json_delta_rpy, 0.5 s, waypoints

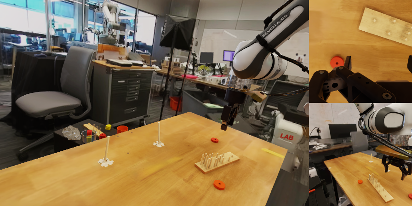R 536 -130 123, -2 4 -100, -11 99 4, 88. Camera 291 578 401, 66 -69 -30, -68 -72 13

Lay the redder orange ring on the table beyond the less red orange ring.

{"arm": {"position": {"x": 62.1, "y": -75.3, "z": -82.4}, "rotation": {"roll": -1.8, "pitch": -0.8, "yaw": -1.1}}}
